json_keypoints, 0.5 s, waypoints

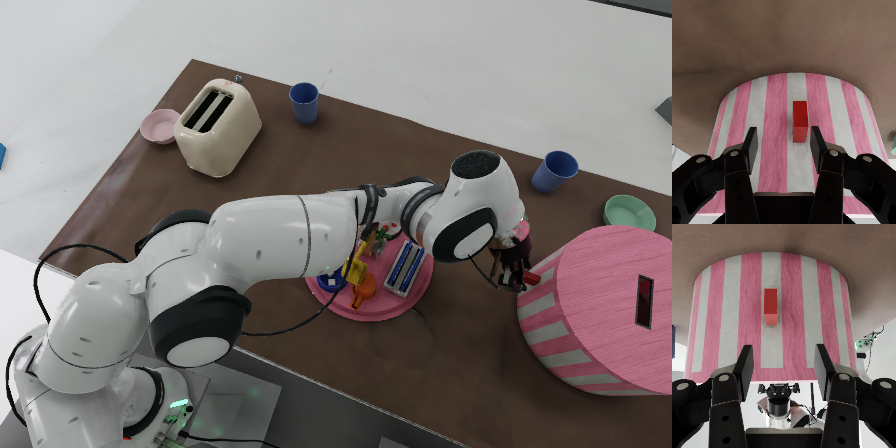R 493 -720 166, -1 76 -64, -100 0 2, 50. L 507 -280 126, -4 -58 -82, 100 -6 -1, 50. Camera 151 -4 859, 40 16 -90, 36 -93 -1
{"right": {"points": [494.9, -812.1, 242.9, 528.1, -720.3, 164.8, 458.1, -720.3, 166.4]}, "left": {"points": [512.2, -210.4, 224.1, 541.8, -282.0, 125.9, 471.9, -277.5, 126.6]}}

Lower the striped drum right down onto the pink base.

{"right": {"points": [502.8, -796.7, 212.3, 541.2, -705.8, 135.5, 471.4, -703.2, 135.6]}, "left": {"points": [526.3, -208.3, 226.5, 558.2, -279.1, 128.6, 488.4, -275.8, 128.4]}}
